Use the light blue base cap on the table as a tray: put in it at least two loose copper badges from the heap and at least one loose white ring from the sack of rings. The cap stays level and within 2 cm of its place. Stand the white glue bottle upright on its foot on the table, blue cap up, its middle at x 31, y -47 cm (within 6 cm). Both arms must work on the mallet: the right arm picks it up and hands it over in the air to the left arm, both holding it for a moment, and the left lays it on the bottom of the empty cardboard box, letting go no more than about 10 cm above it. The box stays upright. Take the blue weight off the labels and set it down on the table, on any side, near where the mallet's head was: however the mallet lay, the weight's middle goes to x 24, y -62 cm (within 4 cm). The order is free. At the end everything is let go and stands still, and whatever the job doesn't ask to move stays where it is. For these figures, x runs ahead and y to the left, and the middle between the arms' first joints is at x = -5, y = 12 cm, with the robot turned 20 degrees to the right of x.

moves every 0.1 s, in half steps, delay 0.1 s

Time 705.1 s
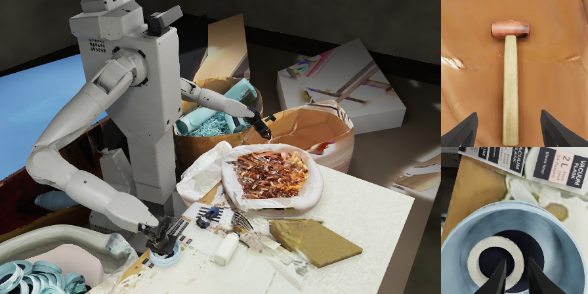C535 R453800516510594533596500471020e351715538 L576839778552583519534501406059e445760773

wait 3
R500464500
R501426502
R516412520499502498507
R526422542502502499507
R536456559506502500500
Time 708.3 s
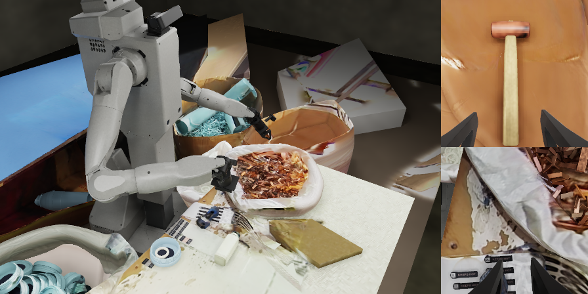C535 R513782585512590541594503465026e400742544 L576839778552583519534501406059e445760774

R562486548496496499500
R558490553
R557492556498496501500
R556492554496496501500e574498516
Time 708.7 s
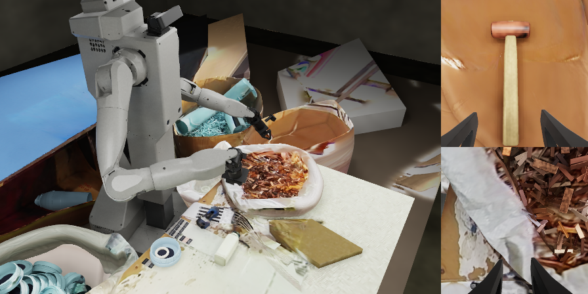C535 R523781595510591539594503467026e413744548 L576839778552583519534501406059e445760774

R556494554496496501500e575492513
R559486551496496499500
R561486550496496499500
R556490550496496501500
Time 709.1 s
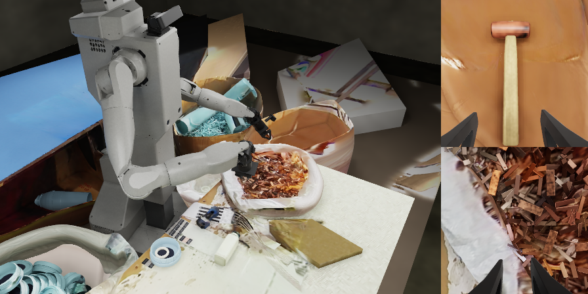C535 R533781606507593537595505470026e427744552 L576839778552583519534501406059e445760774

R535494536
R529494528498498501500e538486505
R527498522e539482501
R528498519
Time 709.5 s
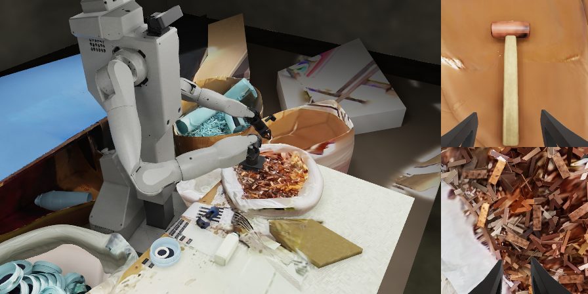C535 R539781614504593536596506473026e437744556 L576839778552583519534501406059e445760774

R530490517497500499500
R520494520
R515498518
R513498512
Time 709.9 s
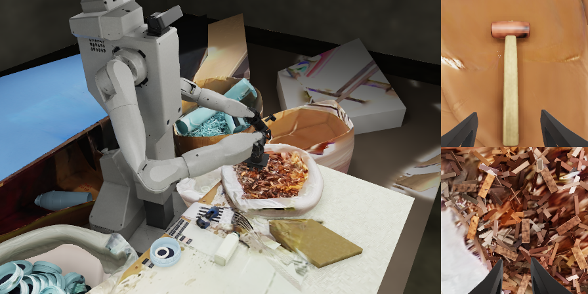C535 R544780618504594535596506474026e443742557 L576839778552583519534501406059e445760774

R510502509498498501500e520486497
R512500509e521482494
R515492507
R515492501
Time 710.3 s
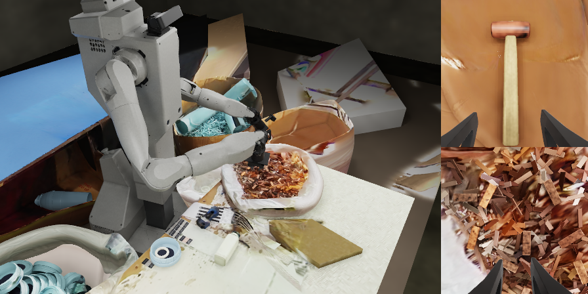C535 R545781621502594534597507475026e446740558 L576839778552583519534501406059e445760774

R507498502
hold
hold
hold
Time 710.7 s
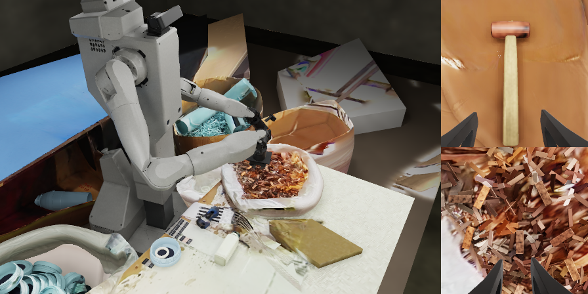C535 R547780621503594534597506475026e447740558 L576839778552583519534501406059e445760774

hold
R502530506494500502500
R503558509492500503500
R504576516491500503500
R499554515495500504500
R499534509
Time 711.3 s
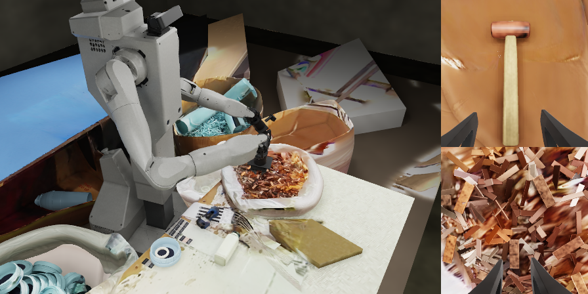C535 R548790622502596529596506473026e448742561 L576839778552583519534501406059e445760774

R503522501
R502514499500500500474
R501508496500500500474
R497506497498500501488
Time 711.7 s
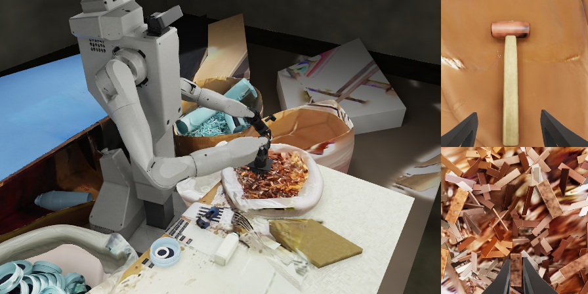C535 R548793623502595530596507474010e449743563 L576839778552583519534501406059e445760774

R499508496498500501492
R499508498498500501492
R499508496498500501492
R499470496
R499434496
R499430498
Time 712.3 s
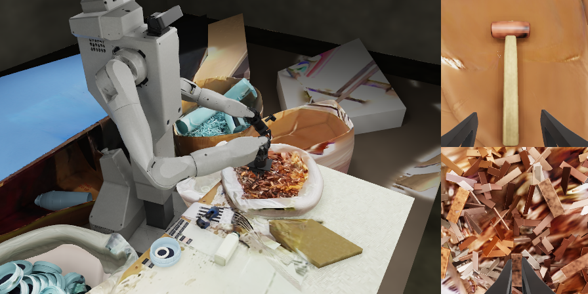C535 R547792623500596529596508474009e449742563 L576839778552583519534501406059e445760774

R510434498
R508462499
R501484502
R496496506
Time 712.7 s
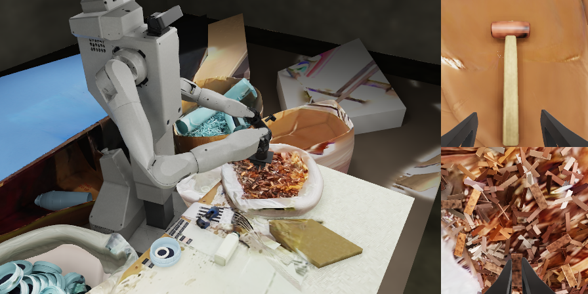C535 R549782622502596528596506473009e451739560 L576839778552583519534501406059e445760774

R496496506
R497494503
R499494503
R499496503
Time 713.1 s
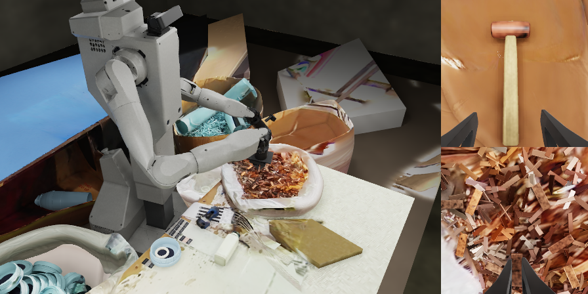C535 R548782622502596528596506474009e451739560 L576839778552583519534501406059e445760774

hold
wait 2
R482492479
R463486456
R455486440
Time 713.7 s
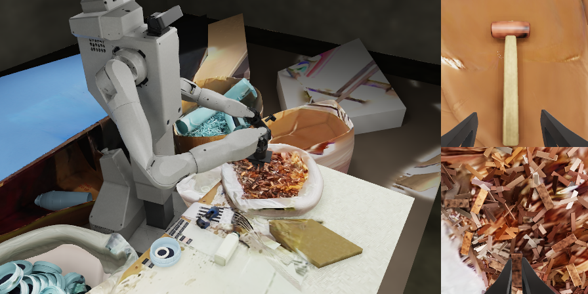C535 R546780622502596529596506474009e449739558 L576839778552583519534501406059e445760774

R453494434499502498492
R450500437
R445504443e438480448
R448506440500502500492e441476449
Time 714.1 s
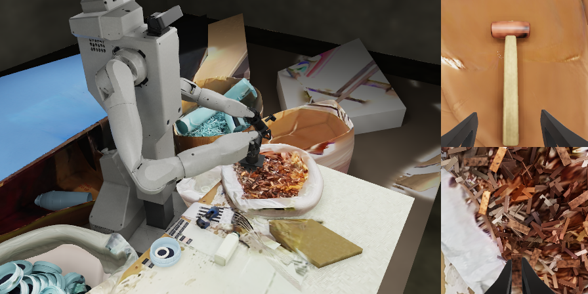C535 R537778610502595530596506473009e438736549 L576839778552583519534501406059e445760774

R449504436497504499492
R453500436
R448506440
R447508441500502500492
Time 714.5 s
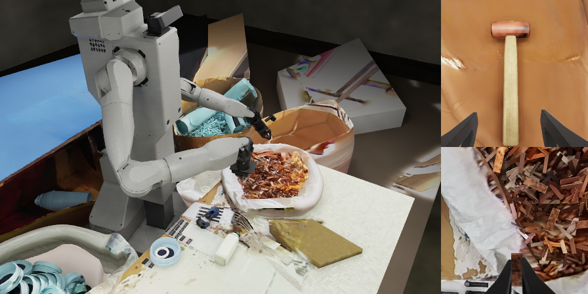C535 R527778598504596529596505472009e426732540 L576839778552583519534501406059e445760774

R448508440
R448506438499502498492
R448506440
R447506441500502500492
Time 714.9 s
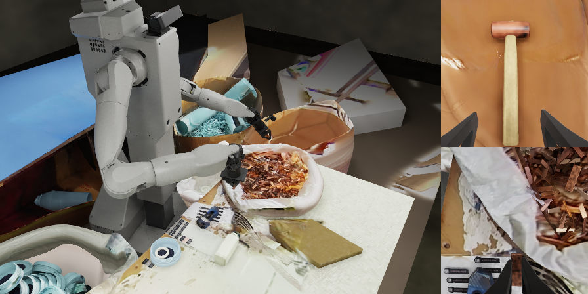C535 R518779587505595529596504471009e413728534 L576839778552583519534501406059e445760774

R447508441
R447506441500502500492
R447506441
R446506439500504500492
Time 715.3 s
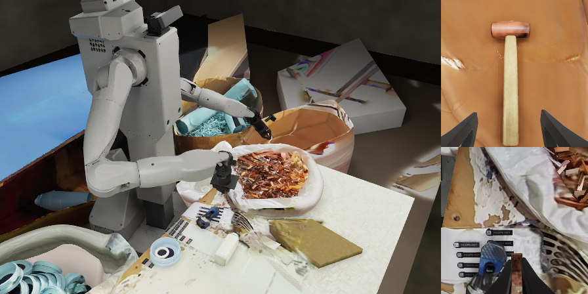C535 R508779576506595530595503470009e401722529 L576839778552583519534501406059e445760774

R446506439
R444506440
R447506441498502501492
R447506441
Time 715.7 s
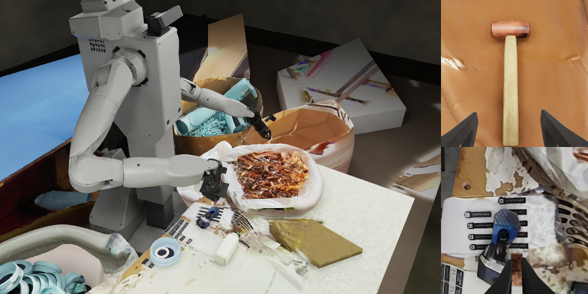C535 R499779564507595530595503468009e390713525 L576839778552583519534501406059e445760774

R447504441499502498492
R444506440
R443506438
R446504439498502501492
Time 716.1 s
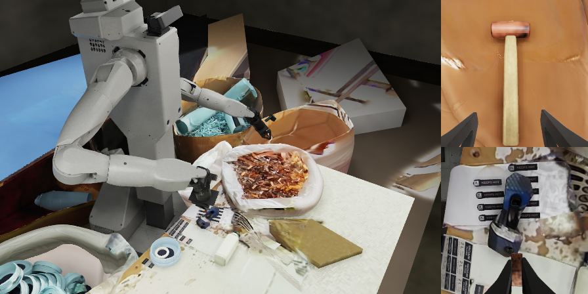C535 R489780553509595531594501467009e380702521 L576839778552583519534501406059e445760774

R448502438
R446502434498504501492
R446504434
R446504434498502501492
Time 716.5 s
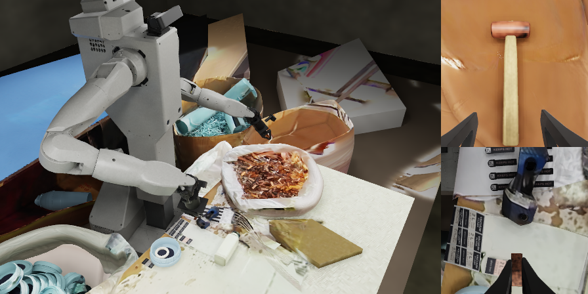C535 R480779543511594531594500466009e373688519 L576839778552583519534501406059e445760774

R447504436500502500492
R447502436
R446506434498504501492
R449508436
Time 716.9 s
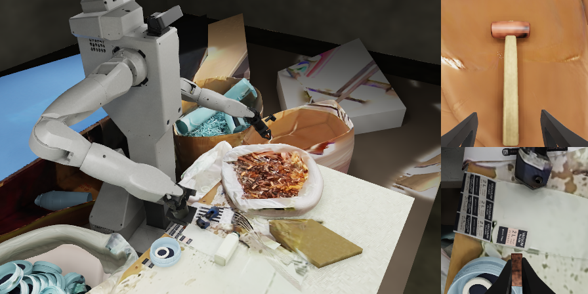C535 R470780531512594532594500465009e369675518 L576839778552583519534501406059e445760774

R448510438498502501492
R457528445
R467544455499502498492e502500499
R475550467
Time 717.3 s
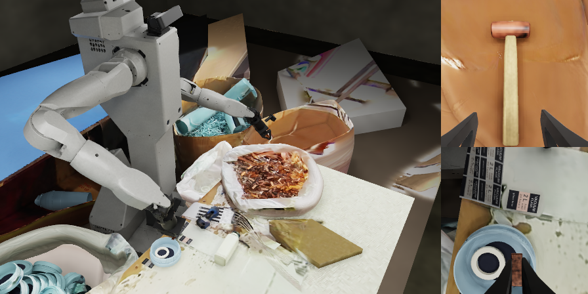C535 R461783520513594530593499463009e367668519 L576839778552583519534501406059e445760774

R474544482
R480542492
R495534493
R500530494
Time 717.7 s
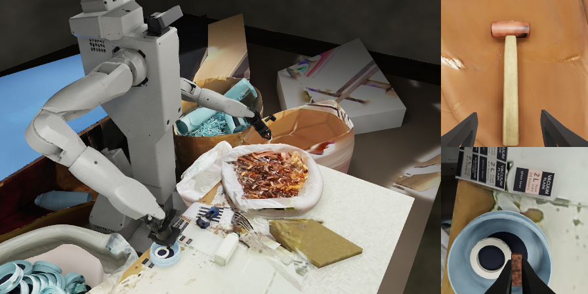C535 R457791516512594531593500463009e368671519 L576839778552583519534501406059e445760774

R501526497
R499522498
R497520497
R497518497
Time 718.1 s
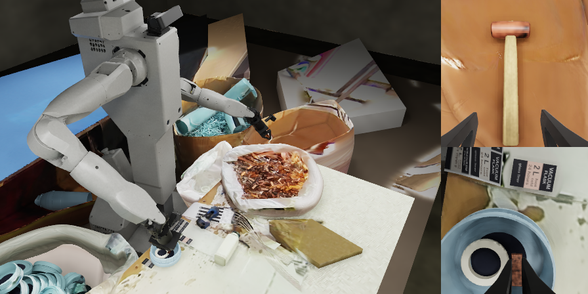C535 R457795516513594531593499463009e368675519 L576839778552583519534501406059e445760774

R499518496
R498518494
R497514499
R497508499500500500514
